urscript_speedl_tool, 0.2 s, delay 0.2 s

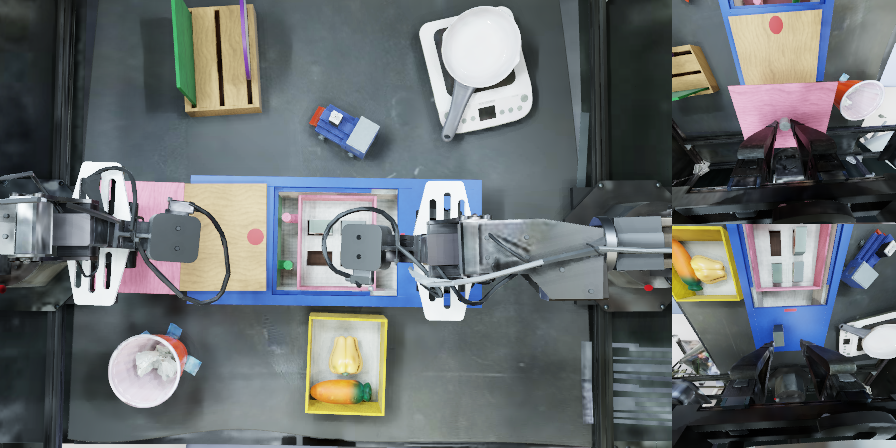R 129 666 6, 0 100 0, 2 0 100, 38. L -246 651 24, 4 100 0, -3 0 -100, 15. Camera 848, 1 100 6, 100 -1 0

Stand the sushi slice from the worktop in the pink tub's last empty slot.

speedl(in_tool([-0.018, -0.008, 0.030, 0.00, 0.00, 0.00]), a=5) # right
rq_move(90) # right
speedl(in_tool([0.000, 0.000, 0.000, 0.00, 0.00, 0.02]), a=5) # left
rq_move(255) # left
